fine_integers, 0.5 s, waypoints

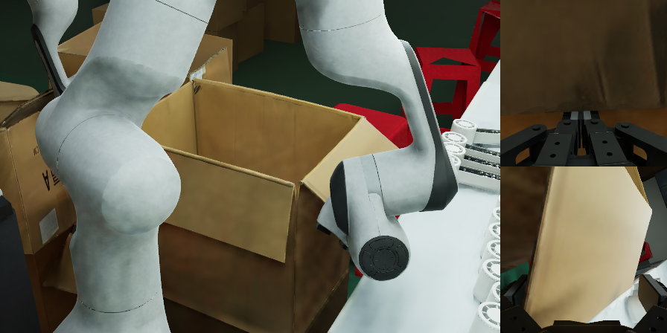R 519 -323 63, 71 62 -34, 52 -13 84, 85. L 512 321 -76, 13 -86 -50, -98 -18 5, 1. Camera -314 -893 688, 60 64 -48, 73 -69 0
51924,-32320,6320,14593,19063,16535,8498,51184,32078,-7599,17570,-14169,9597,122

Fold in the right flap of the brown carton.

52167,-33055,8073,13509,19394,16463,8460,50777,33408,-7214,17849,-14287,9319,17
